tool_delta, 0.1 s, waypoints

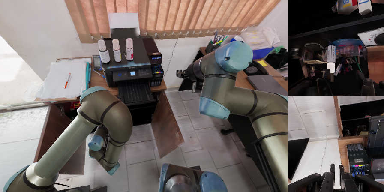R 230 423 415, -2 82 57, -100 0 -3, 10. L -181 833 415, 11 42 90, -99 0 13, 51. Camera 988, 6 83 56, 100 -7 0

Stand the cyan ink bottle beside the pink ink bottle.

R501500501499499499499 L501481537515500507501
